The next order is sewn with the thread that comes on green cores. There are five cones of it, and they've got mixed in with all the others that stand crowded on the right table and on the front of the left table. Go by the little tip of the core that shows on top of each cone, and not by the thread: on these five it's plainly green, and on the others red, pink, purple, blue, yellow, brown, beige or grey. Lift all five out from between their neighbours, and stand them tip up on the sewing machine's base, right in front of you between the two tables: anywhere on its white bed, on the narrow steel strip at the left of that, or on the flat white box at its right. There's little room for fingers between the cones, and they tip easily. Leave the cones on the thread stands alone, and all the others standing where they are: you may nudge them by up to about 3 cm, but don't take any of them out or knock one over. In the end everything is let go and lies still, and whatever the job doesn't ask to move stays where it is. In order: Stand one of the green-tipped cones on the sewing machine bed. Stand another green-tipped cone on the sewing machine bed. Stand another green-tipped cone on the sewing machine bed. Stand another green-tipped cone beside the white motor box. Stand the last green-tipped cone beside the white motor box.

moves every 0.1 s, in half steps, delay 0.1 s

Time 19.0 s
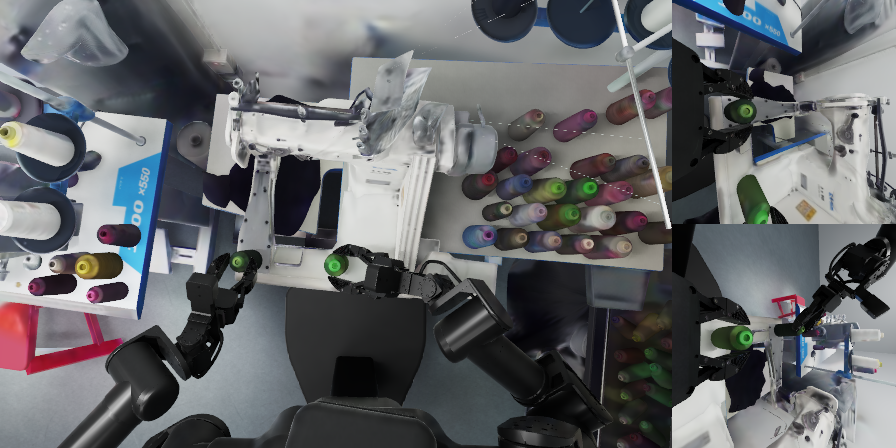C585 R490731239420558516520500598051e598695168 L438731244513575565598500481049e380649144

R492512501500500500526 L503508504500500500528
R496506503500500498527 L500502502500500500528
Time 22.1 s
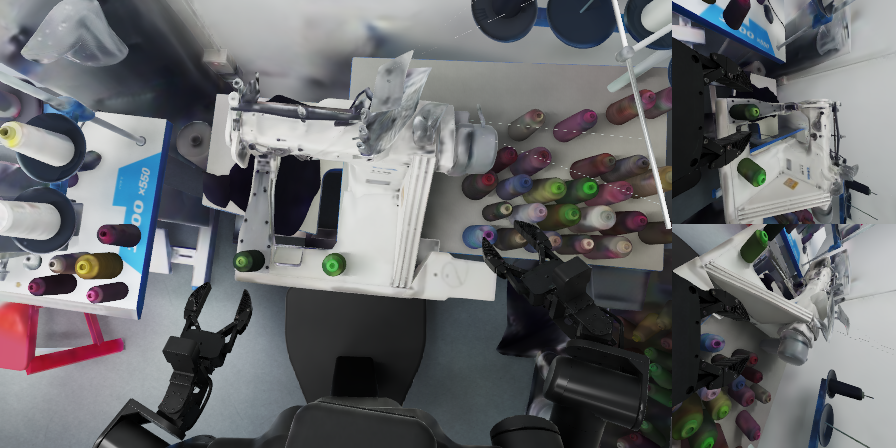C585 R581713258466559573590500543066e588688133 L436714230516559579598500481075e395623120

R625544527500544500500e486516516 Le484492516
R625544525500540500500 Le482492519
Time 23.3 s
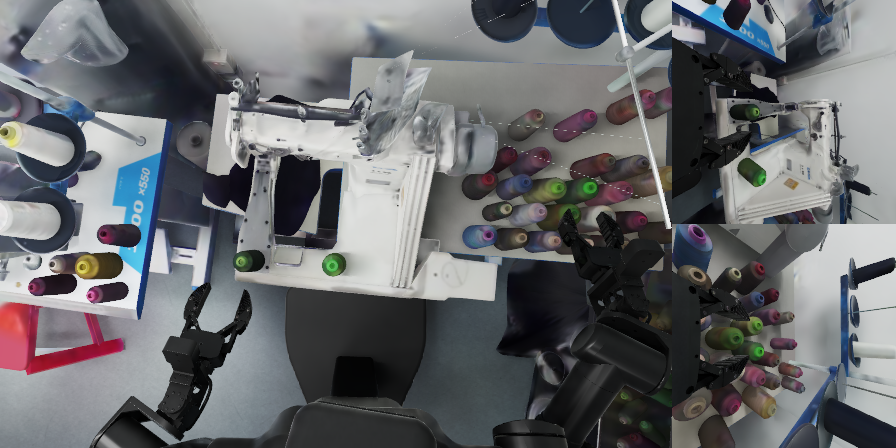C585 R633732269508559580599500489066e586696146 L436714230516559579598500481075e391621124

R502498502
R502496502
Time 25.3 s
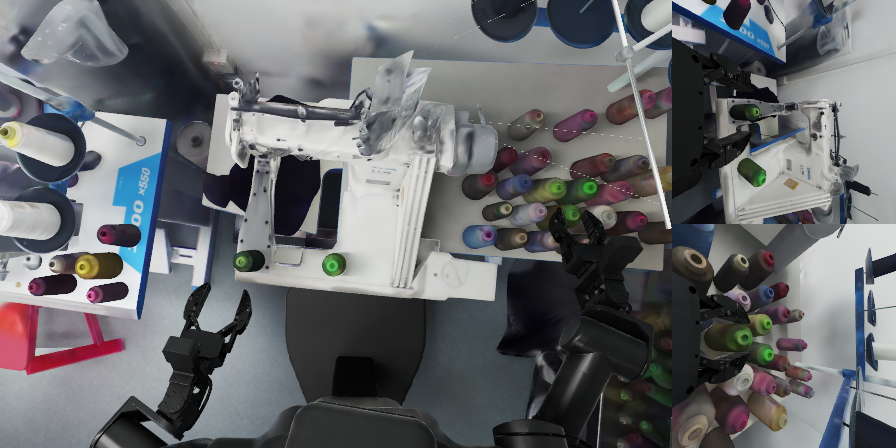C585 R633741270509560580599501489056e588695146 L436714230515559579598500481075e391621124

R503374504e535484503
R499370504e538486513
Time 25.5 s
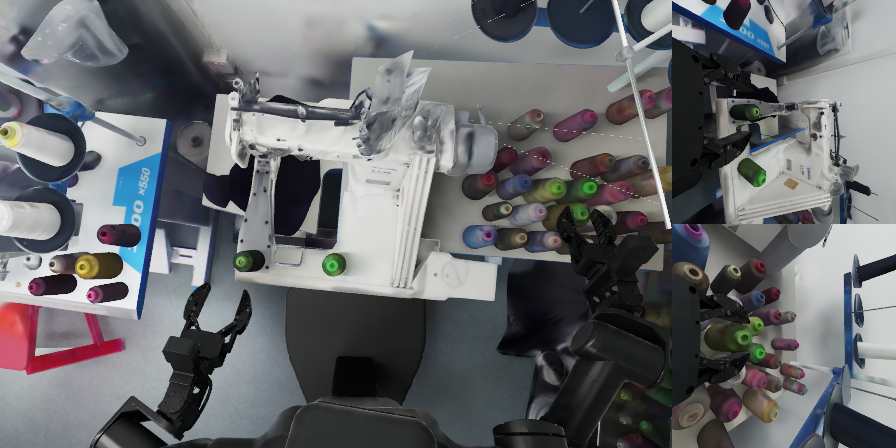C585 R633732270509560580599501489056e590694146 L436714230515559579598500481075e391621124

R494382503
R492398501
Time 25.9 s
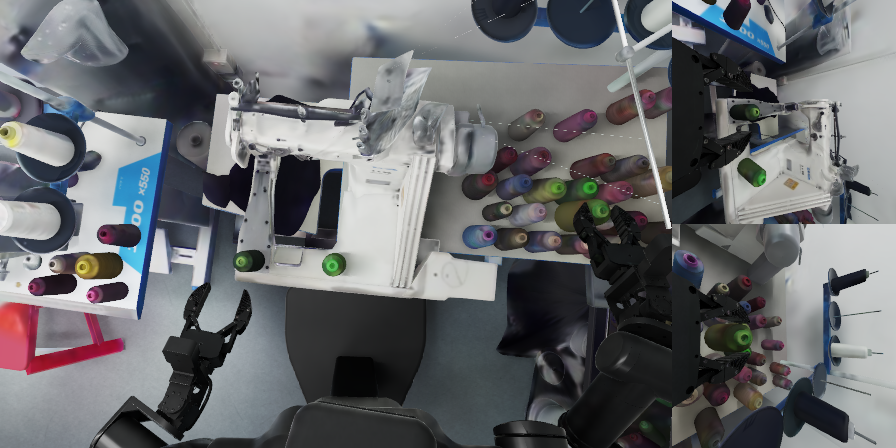C585 R631711270509559580599500489056e595693149 L436714230515559579598500481075e391621124

R500496502
hold
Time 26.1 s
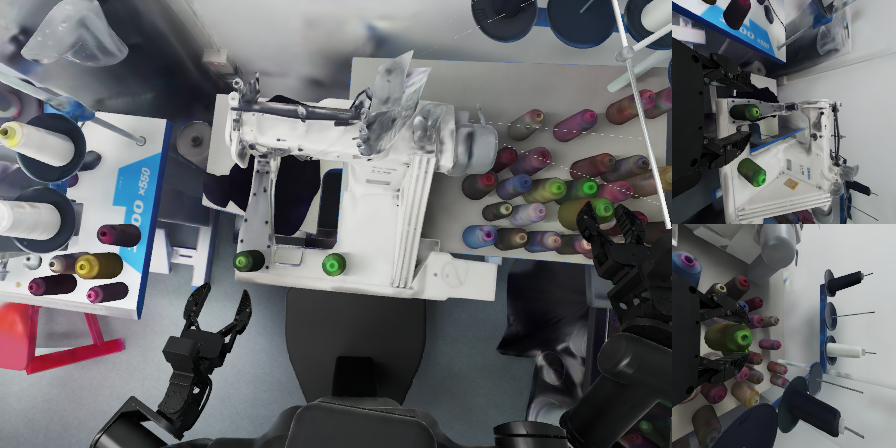C585 R631711270509559580599500489056e595693150 L436714230515559579598500481075e391621124

hold
R481496495500494500490
R462496487500490500490
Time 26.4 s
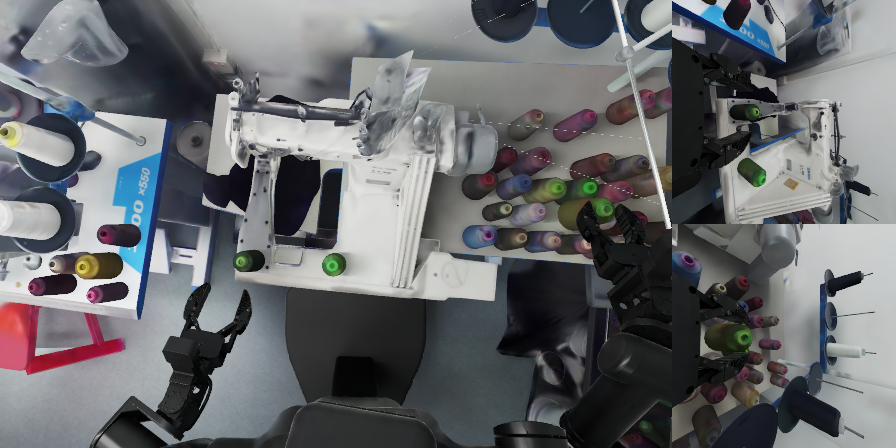C585 R631711270509559580599500489056e595693149 L436714230515559579598500481075e391621124

R432494477500480500490
R411494468500474500490
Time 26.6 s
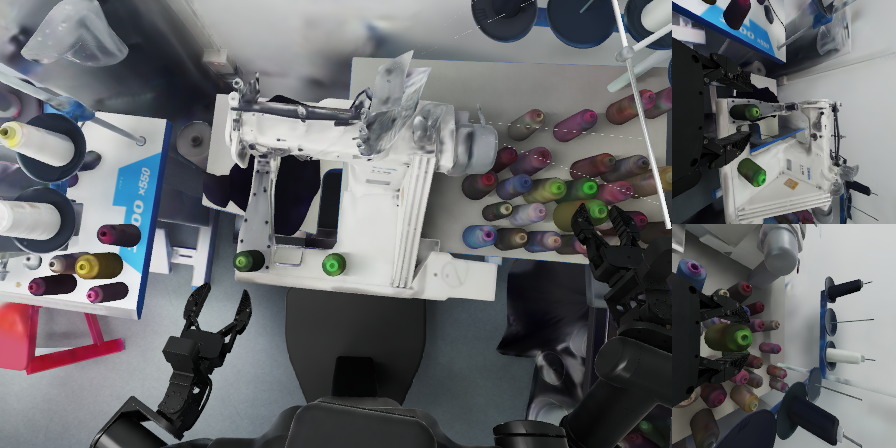C585 R626710269505559581600500494056e594692147 L436714230515559579598500481075e391621124

R389494459500464500490
R378494455500456500490
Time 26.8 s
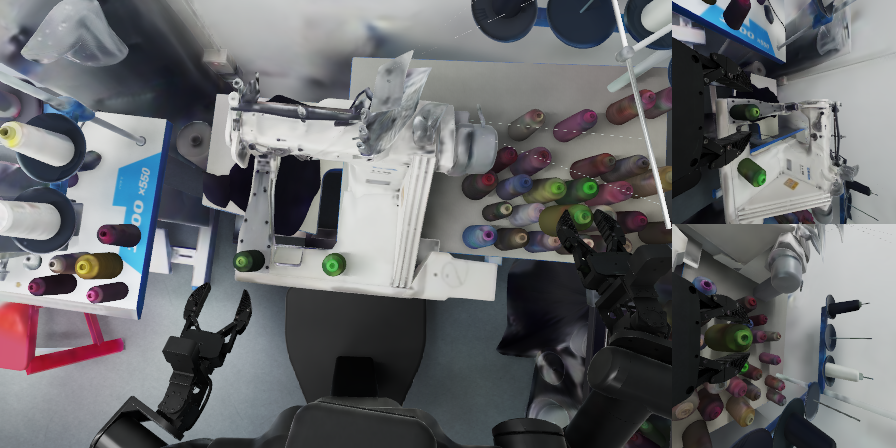C585 R613709265493558581600500508056e594689140 L436714230515559579598500481075e391621124

R380496454498452500490
R387498455498452498490
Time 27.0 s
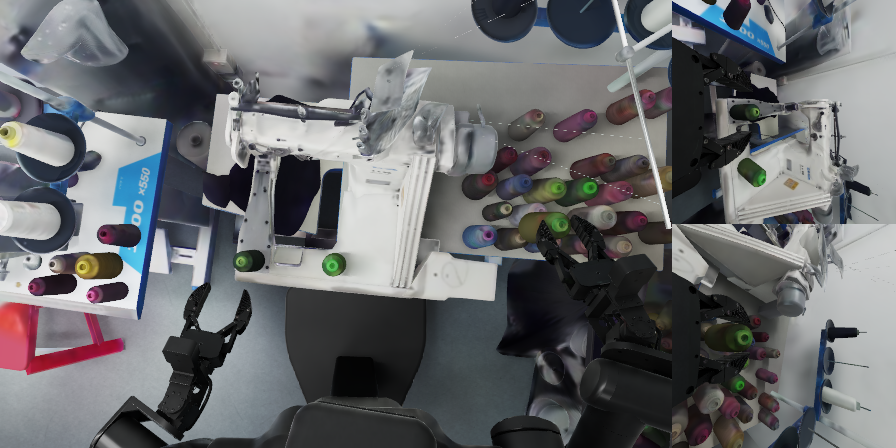C585 R601708260480558579597500525056e594684133 L436714230515559579598500481075e391621124

R389498457498452498490
R391498457498452500490
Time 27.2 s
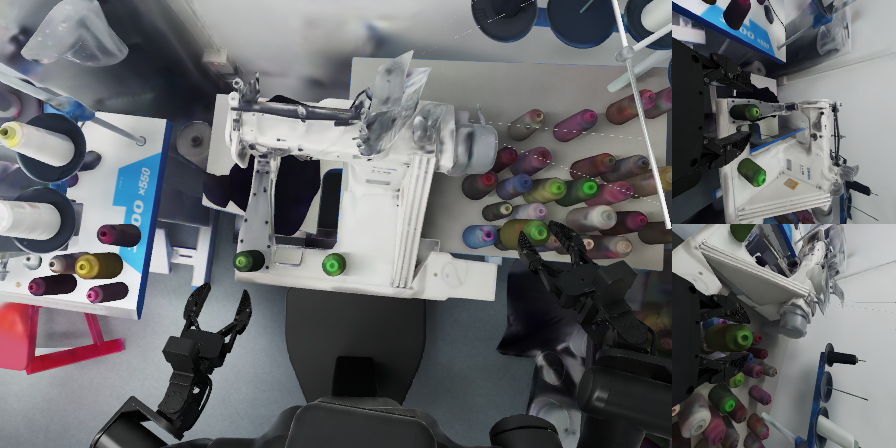C585 R592708257470558576593500537056e596681130 L436714230515559579598500481075e391621124

R391498459498452500490
R393498459498452500490
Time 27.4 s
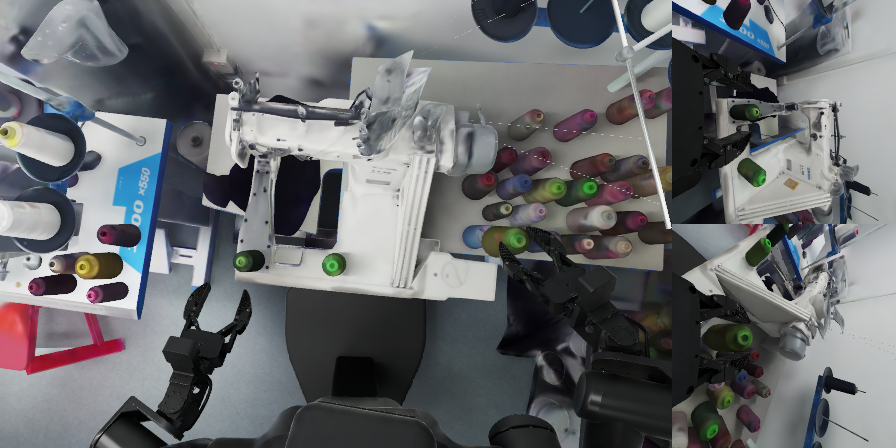C585 R581707254458558569585500552056e598677128 L436714230515559579598500481075e391621124

R387496457500452500490
R387496457500452500490
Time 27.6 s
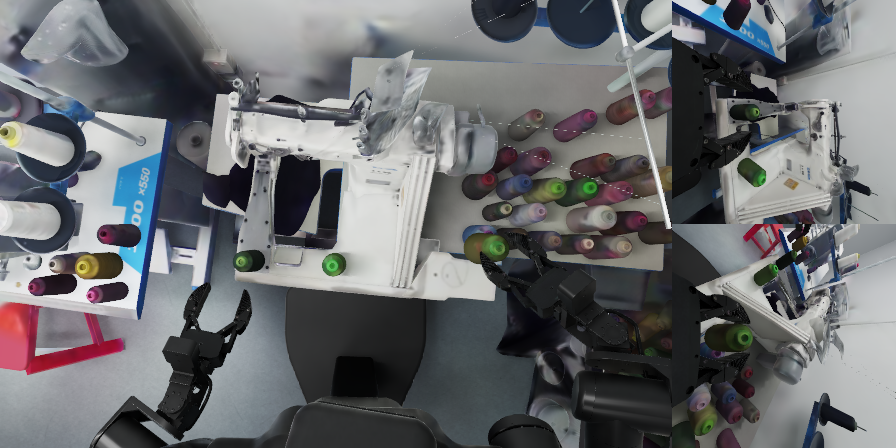C585 R568706249444558559573500569056e603673128 L436714230515559579598500481075e391621124

R376496455498452500490
R373498455500452498490
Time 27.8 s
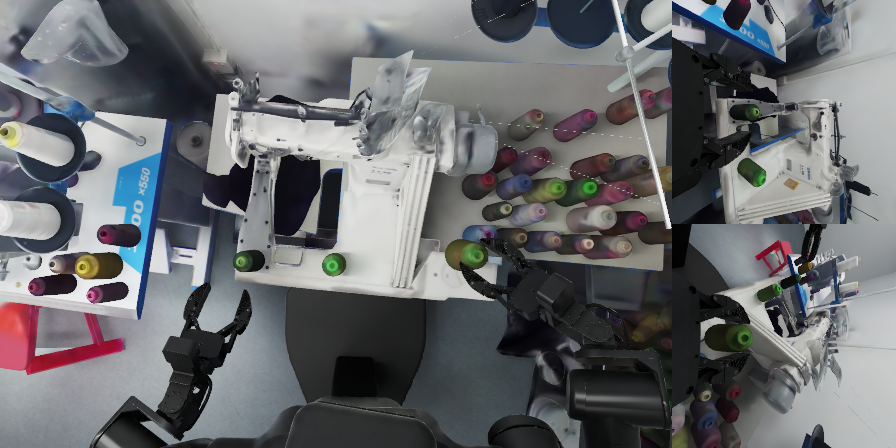C585 R556706245436559549560500580056e607671130 L436714230515559579598500481075e391621124

R365500457500454500490
R363504461500458502490
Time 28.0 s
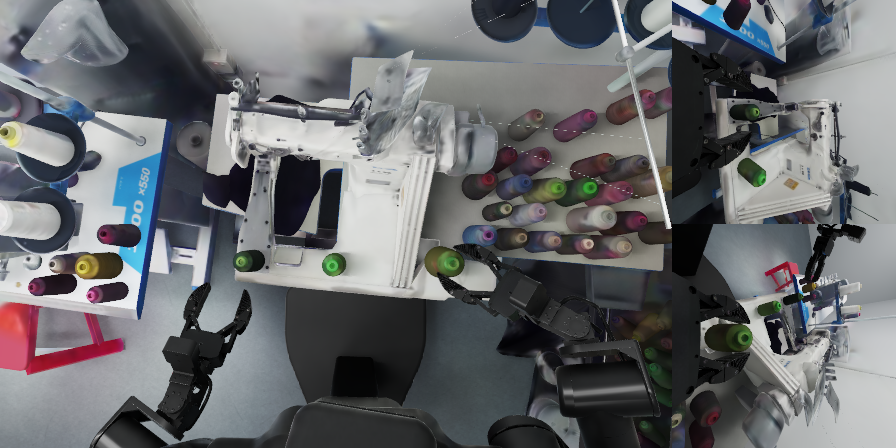C585 R546706241430559541550500586056e611670134 L436714230515559579598500481075e391621124

R369516472500474500490
R376526479500488500490
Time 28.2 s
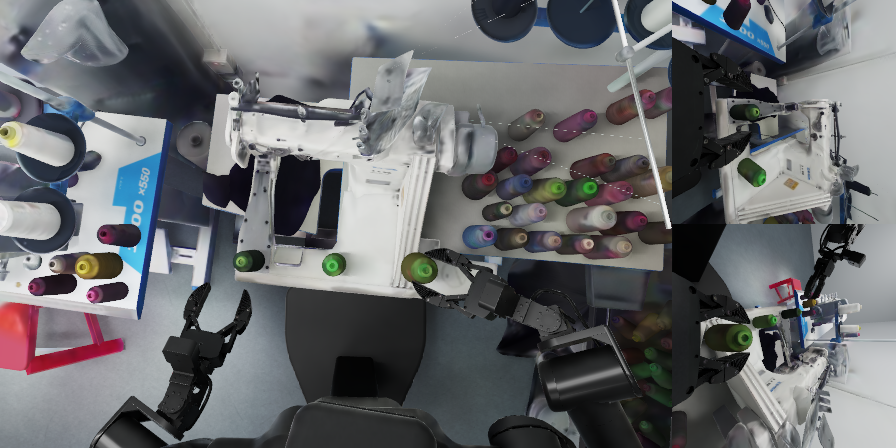C585 R533707238426559532540500592056e615670141 L436714230515559579598500481075e391621124

R394546493500494502490
R412564504
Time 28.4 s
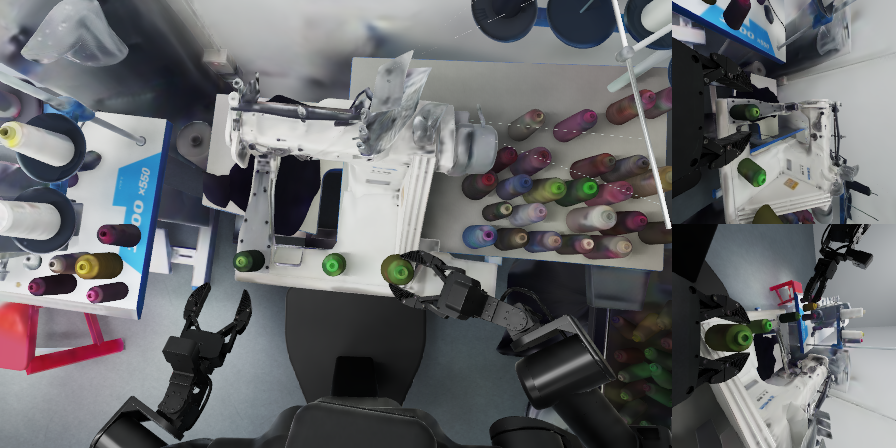C585 R522711237425559531538499593056e616674149 L436714230515559579598500481075e391621124

R443578514
R460574516
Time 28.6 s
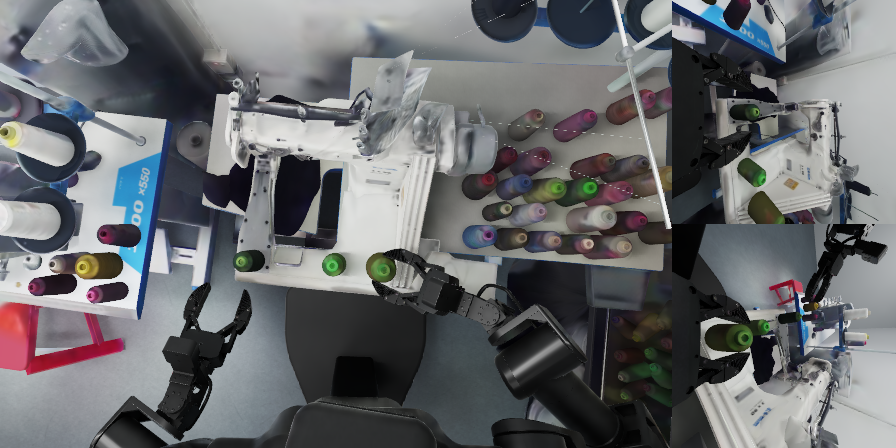C585 R515718239425559530537499593056e615678154 L436714230515559579598500481075e391621124

R478564517
R486554514
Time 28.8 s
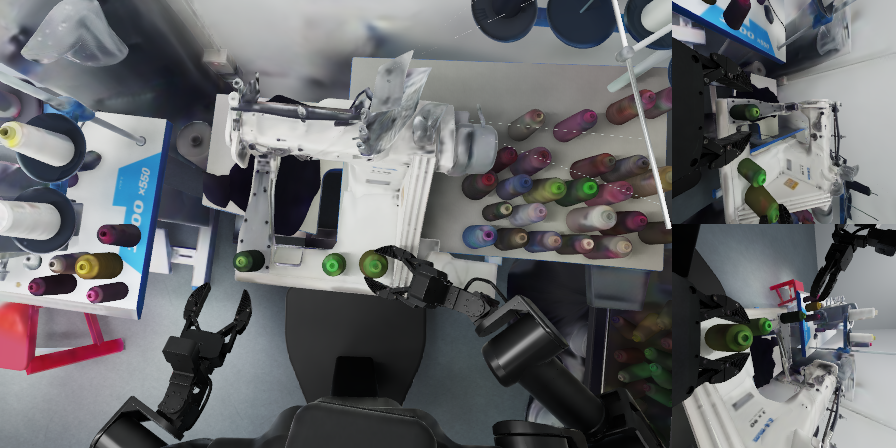C585 R512725240425559530536499593056e614680157 L436714230515559579598500481075e391621124

R491536511
R495526507
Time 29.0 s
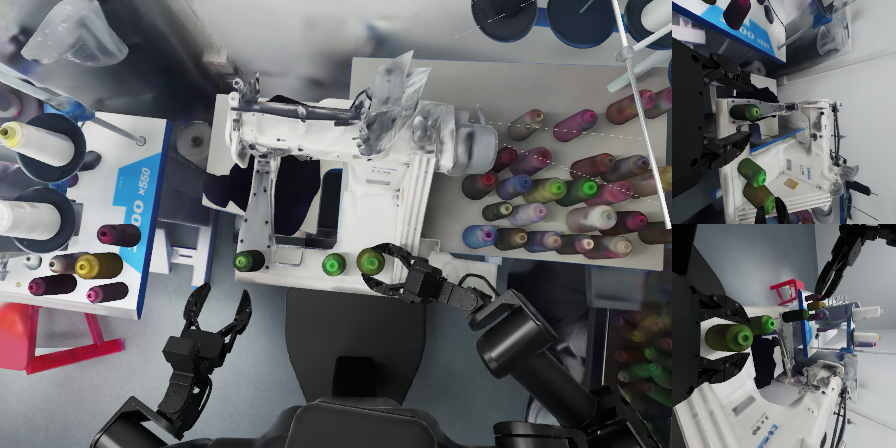C585 R511731242425559530536500593056e612682158 L436714230515559579598500481075e391621124

R494510503500500500521
R498502500500500500521
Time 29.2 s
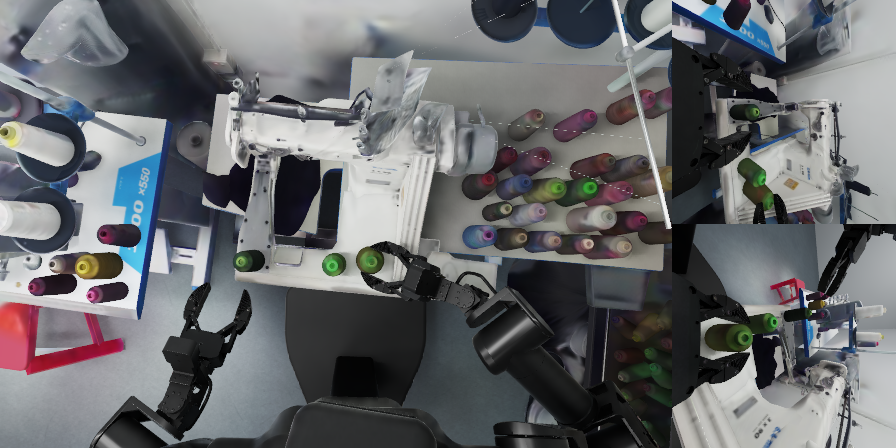C585 R511732242425559530536500593056e612683159 L436714230515559579598500481075e391621124

R498498500500500500518
R500500500500500500508
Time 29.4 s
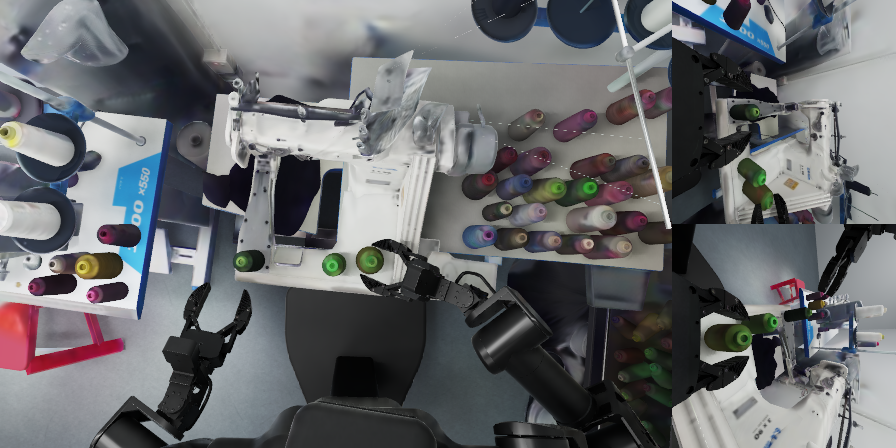C585 R510732242425559530536500593071e612683159 L436714230515559579598500481075e391621124

hold
hold
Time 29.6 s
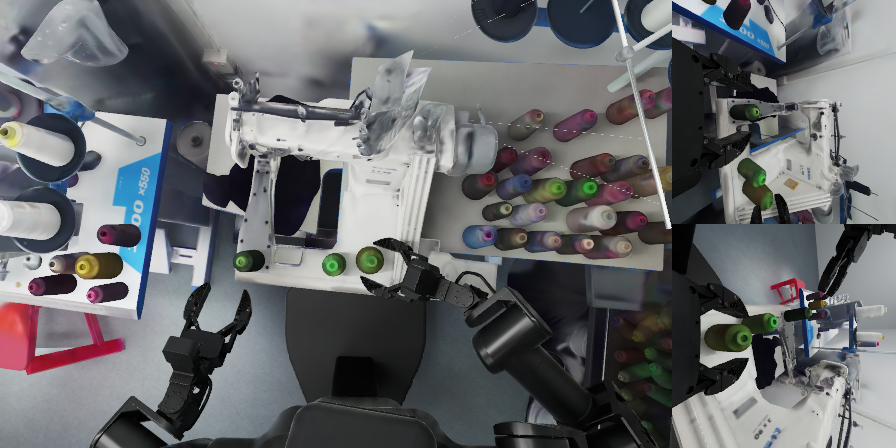C585 R510732242425559530536500593075e612683159 L436714230515559579598500481075e391621124

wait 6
R516492496
R533484491
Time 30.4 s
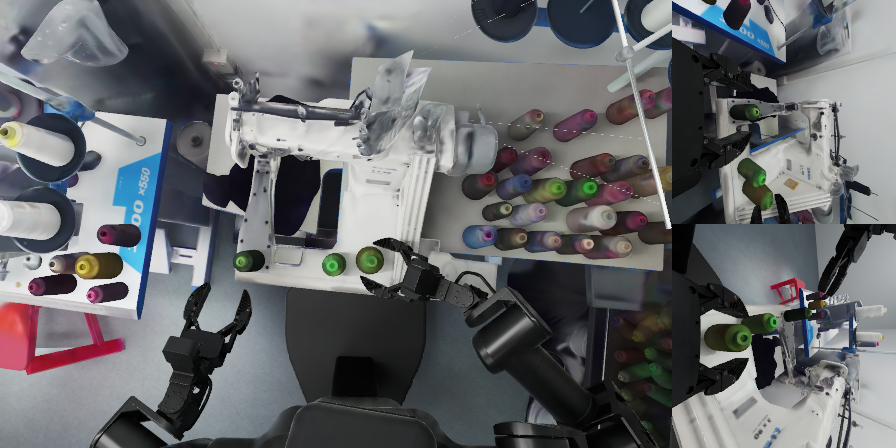C585 R511731242425559530537500593075e612682158 L436714230515559579598500481075e391621124

R564476493
R584474496
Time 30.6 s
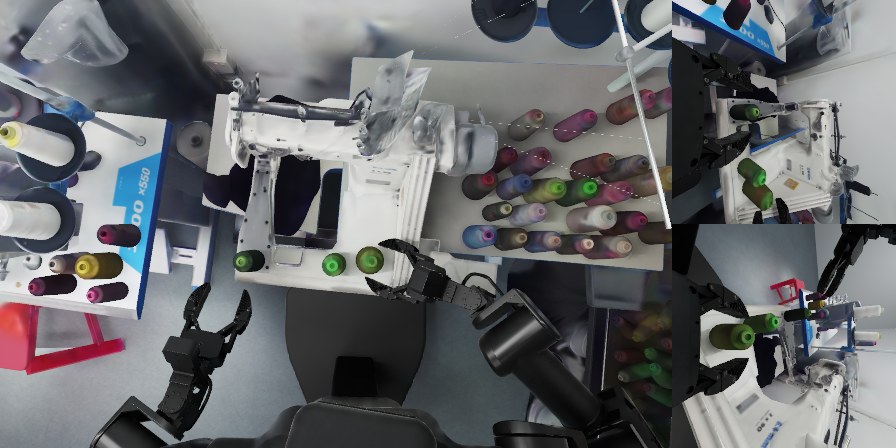C585 R516729241424558529536500593075e615678155 L436714230515559579598500481075e391621124

R611482515500514498491
R627488527500526498491
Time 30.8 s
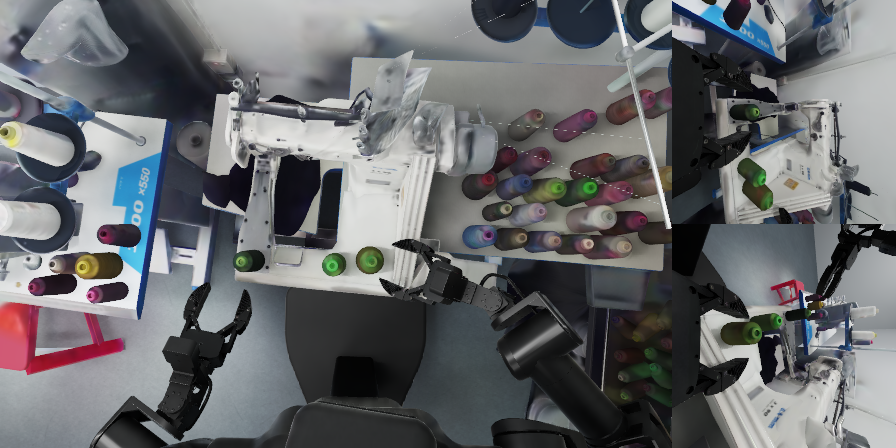C585 R523726242424558531537500593075e618674152 L436714230515559579598500481075e391621124

R635502538498536498492
R632508546498542498500
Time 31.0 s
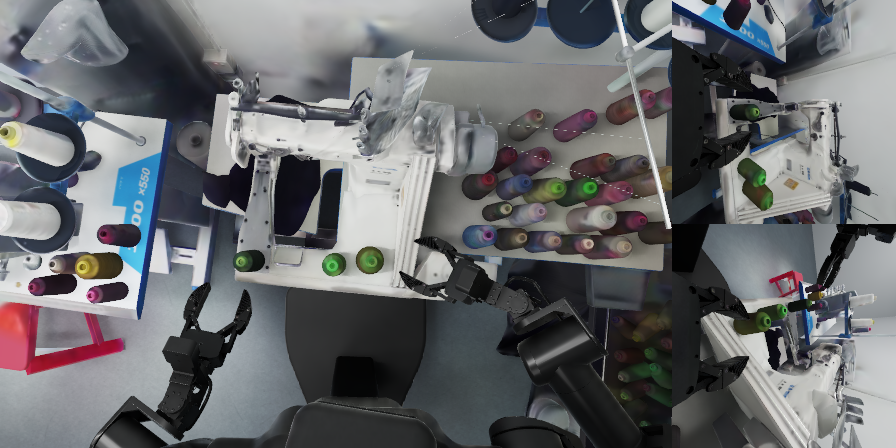C585 R539725247429558541549499587067e617669144 L436714230515559579598500481075e391621124

R626512547498546498500
R622510549500548500500e455522454
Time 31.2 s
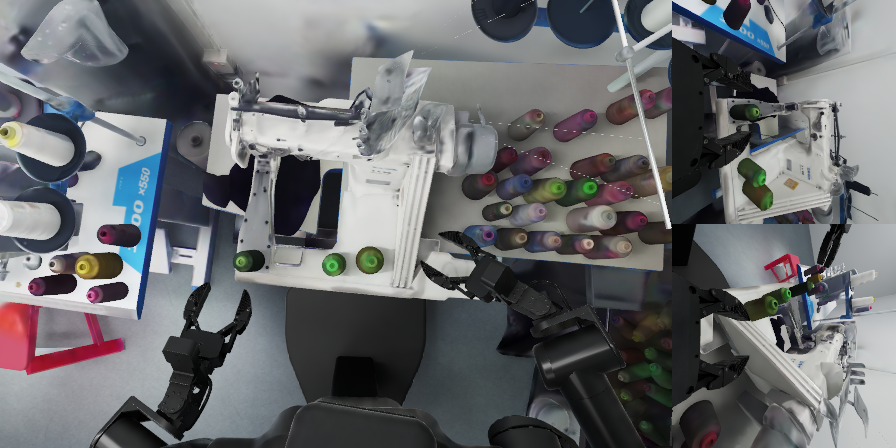C585 R548726250435558548559500581067e615669140 L436714230515559579598500481075e391621124

R616510548500548500500e453530466
R612510549500548500500
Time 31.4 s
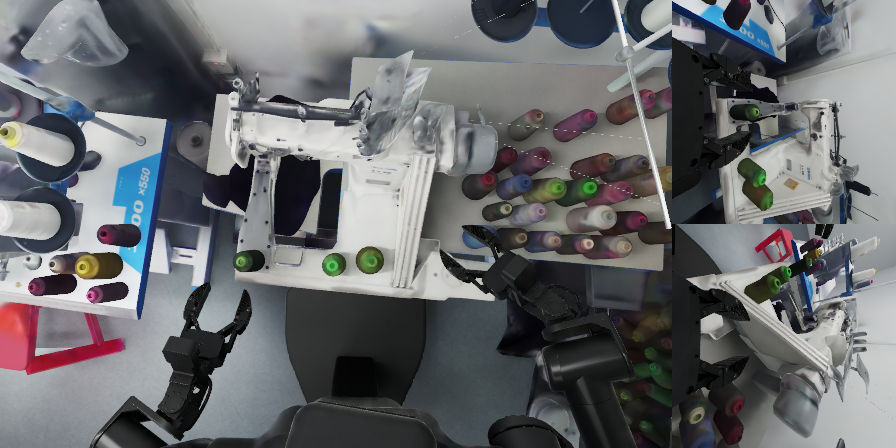C585 R560727255444559558572500570067e611671136 L436714230515559579598500481075e391621124

R608506549500546500500
R608506547500546500500
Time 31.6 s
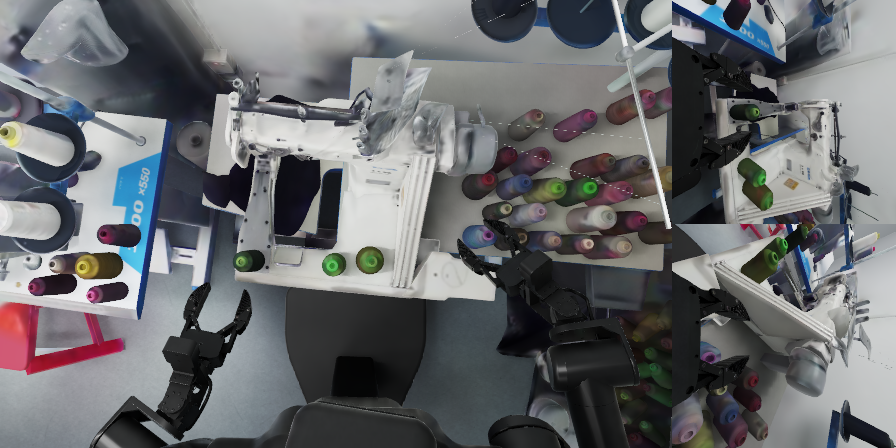C585 R571728260454559567582500557067e607674134 L436714230515559579598500481075e391621124

R608504549500546500500
R608504549500546500500
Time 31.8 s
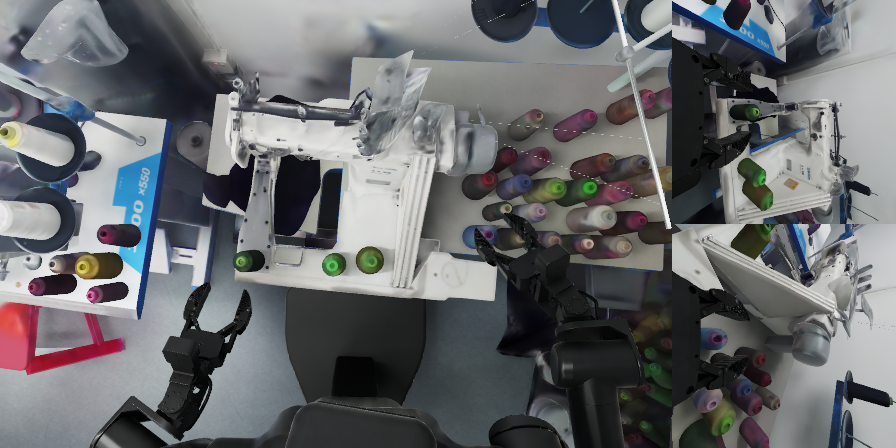C585 R582729264466559573591500542067e604678134 L436714230515559579598500481075e391621124

R611504553502546500500
R615504554502546502500e464556547
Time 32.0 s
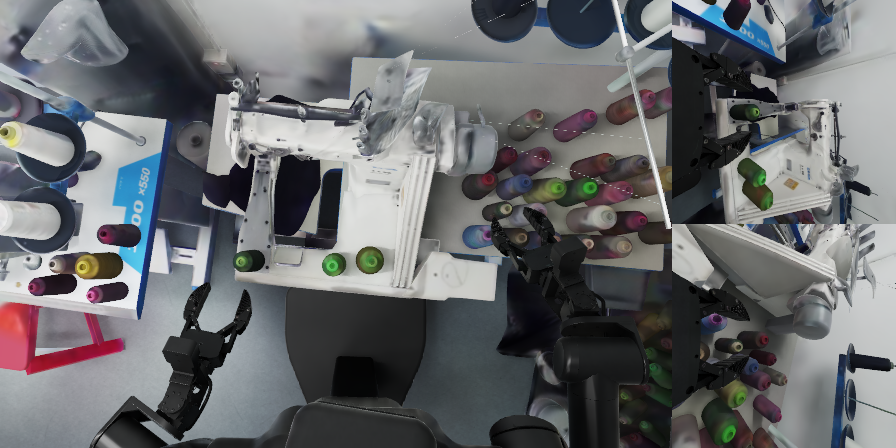C585 R593730269479559578596499527067e601682137 L436714230515559579598500481075e391621124

R608504551500542502500e469552555
R602502552502536500500
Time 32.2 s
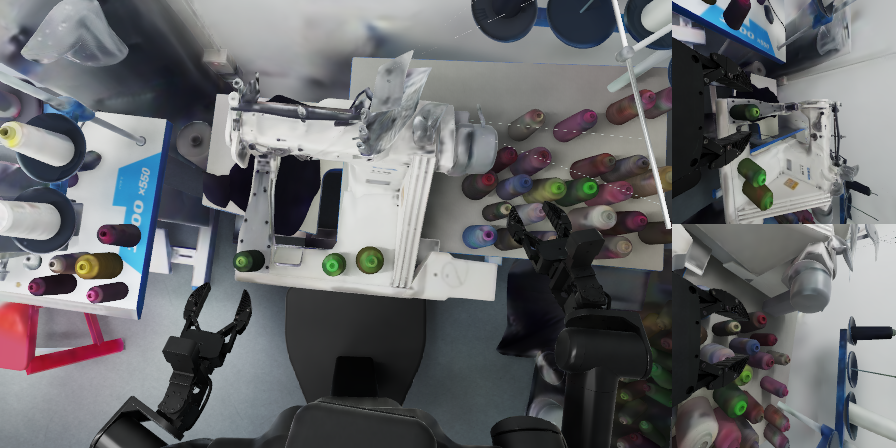C585 R605731274491559580599500511067e598687141 L436714230515559579598500481075e391621124

R585500545502528500500
R574504536500522502500
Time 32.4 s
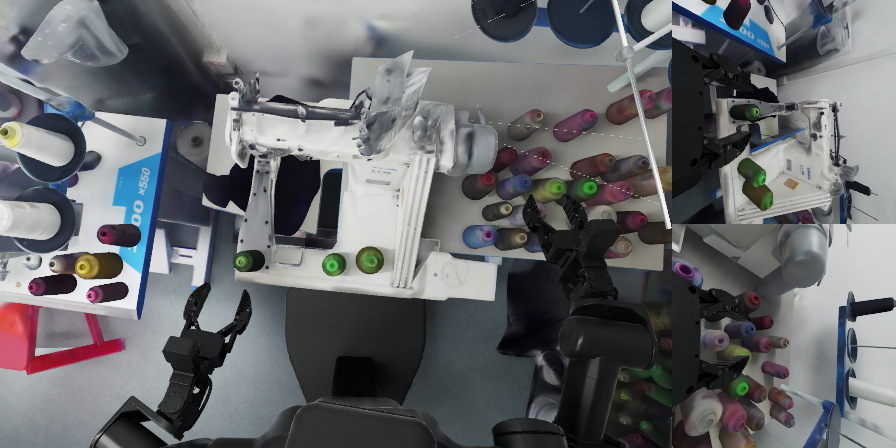C585 R615731279501559581600499500067e596691147 L436714230515559579598500481075e391621124

R557502528500514502500
R546500522500510500500
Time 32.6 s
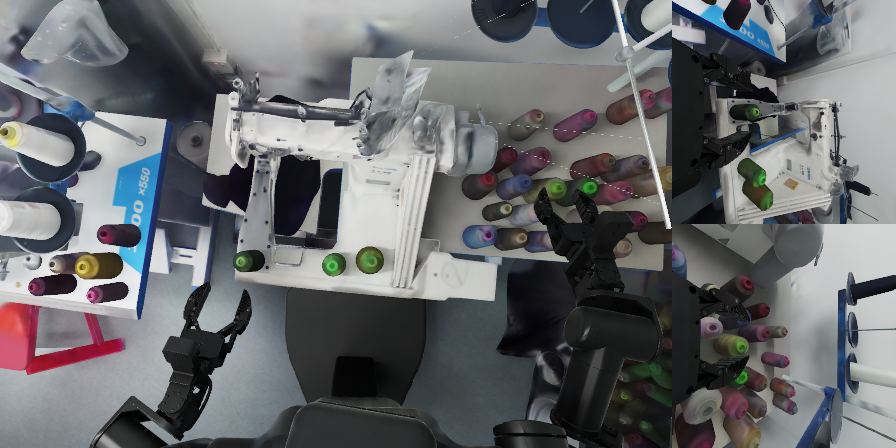C585 R621732282506559581600500493067e596692151 L436714230515559579598500481075e391621124

R524500511500506500500
R509498505
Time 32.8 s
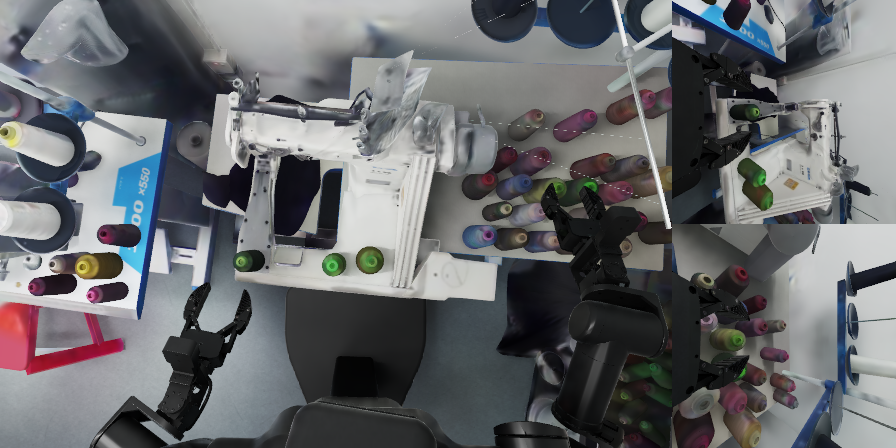C585 R625732284508559580599500490067e597693153 L436714230515559579598500481075e391621124

hold
hold
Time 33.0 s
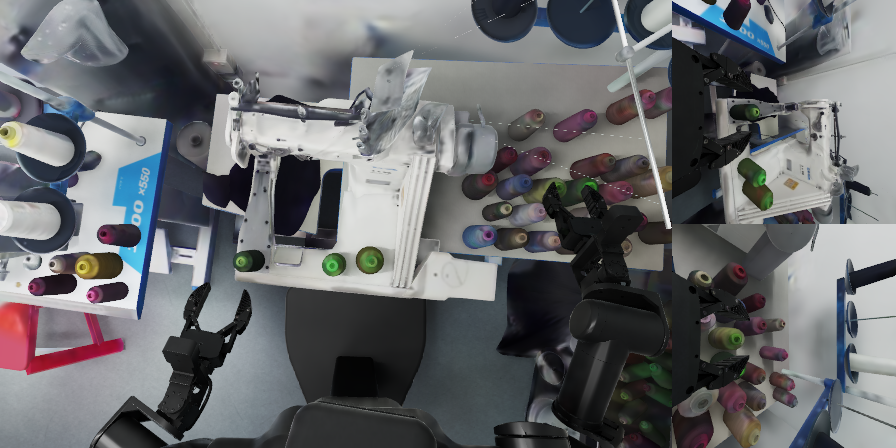C585 R626732284509559580599500489067e597693154 L436714230515559579598500481075e391621124

hold
R503520506
R502538512
R500560512
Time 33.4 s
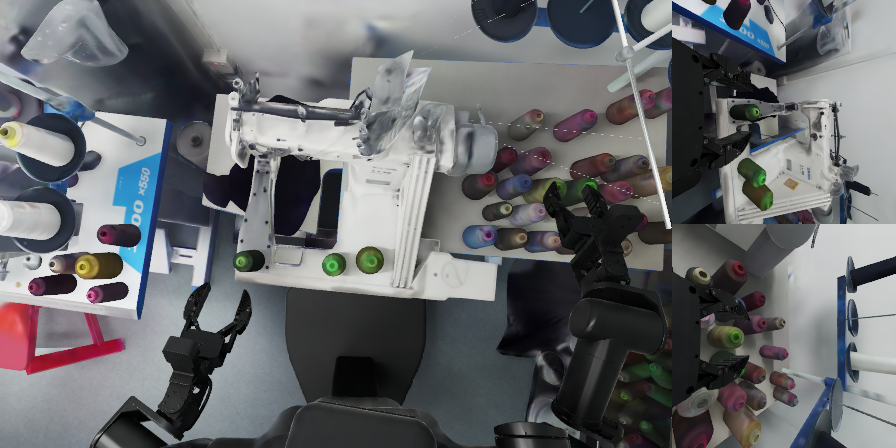C585 R627735285509559580599500489067e596693154 L436714230515559579598500481075e391621124

R497568510
R495562505
